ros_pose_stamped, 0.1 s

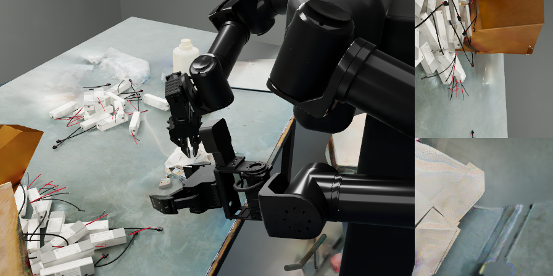R 358 -143 45, -6 -25 -96, -92 -36 16, 9. L 255 230 199, 95 -15 -28, -15 -99 -1, 107. Camera -115 939 753, 32 -81 -49, -93 -37 0
right_pose: {position: {x: 0.3576, y: -0.1432, z: 0.0448}, orientation: {x: 0.825, y: -0.550, z: 0.044, w: 0.125}}
right_gripper: {position: 0.0091}
left_pose: {position: {x: 0.2550, y: 0.2303, z: 0.1988}, orientation: {x: 0.798, y: -0.065, z: 0.597, w: 0.042}}
left_gripper: {position: 0.1074}

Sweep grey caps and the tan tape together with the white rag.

right_pose: {position: {x: 0.3575, y: -0.1429, z: 0.0449}, orientation: {x: 0.825, y: -0.549, z: 0.044, w: 0.124}}
right_gripper: {position: 0.0000}
